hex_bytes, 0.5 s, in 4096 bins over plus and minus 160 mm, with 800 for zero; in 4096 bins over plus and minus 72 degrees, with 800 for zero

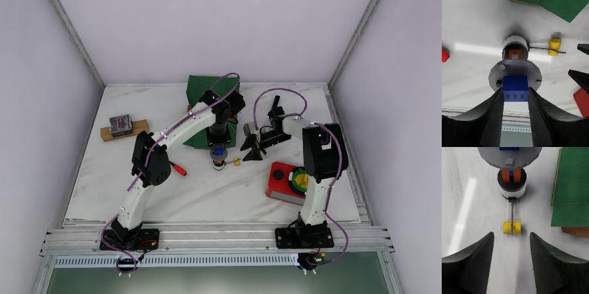R 95 888 502, -89 42 -16, -16 3 99, 46. L -5 825 491, -3 98 19, 99 0 17, 30. Camera 960, 0 86 51, 100 0 0

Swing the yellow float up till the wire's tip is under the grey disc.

6D97F68B58038007FF7208057FC801803804800FFF
